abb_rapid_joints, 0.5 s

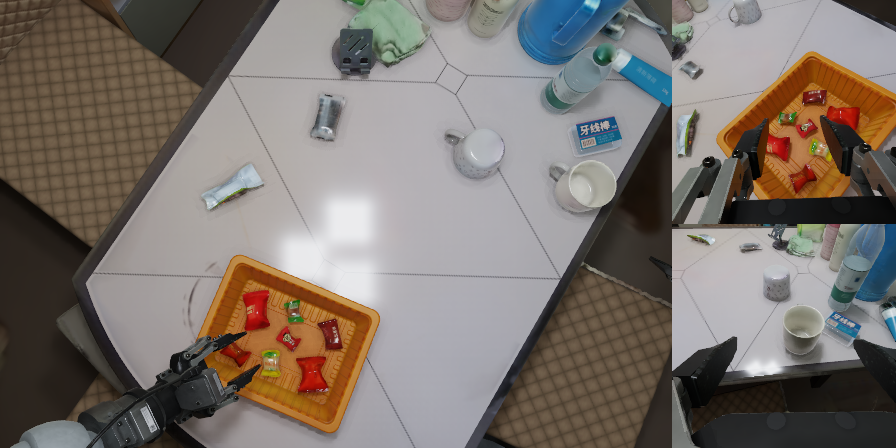R joints -95 6 56 104 60 -18 -42, 491 -289 183, 54 63 -57, 78 -62 5, 100. L joints 123 -29 -94 -117 -36 16 71, 318 327 167, 38 -62 -69, -90 -42 -11, 46. Camera 375 223 1110, 13 -2 -99, 0 -100 2
T_ROB_R: MoveAbsJ [-95.0,5.6,56.4,104.0,60.4,-17.9,-41.8], vmax, fine, tool0;
T_ROB_R: g_MoveTo 100.4;
T_ROB_L: MoveAbsJ [123.2,-29.1,-94.4,-116.9,-36.0,15.9,71.1], vmax, fine, tool0;
T_ROB_L: g_MoveTo 46.4;

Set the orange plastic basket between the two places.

T_ROB_R: MoveAbsJ [-111.9,-29.2,55.6,84.0,73.8,0.8,-52.4], vmax, fine, tool0;
T_ROB_L: MoveAbsJ [130.8,-23.6,-100.4,-117.0,-29.0,4.5,79.5], vmax, fine, tool0;
T_ROB_L: g_MoveTo 45.7;
